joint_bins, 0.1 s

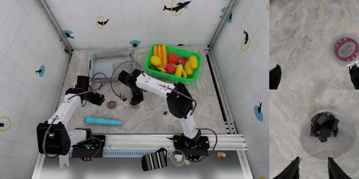R joints 54 118 101 -74 0 -47, 236 7 101, -1 -2 -100, 98 17 -2, 37. L joints -4 68 43 -43 9 19, 255 264 98, 37 -17 -91, -41 -91 0, 92. Camera -176 -29 971, 48 5 -87, 2 -100 -5

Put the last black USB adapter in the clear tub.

121 109 102 135 129 106 73 128 128 128 128 128 128 255
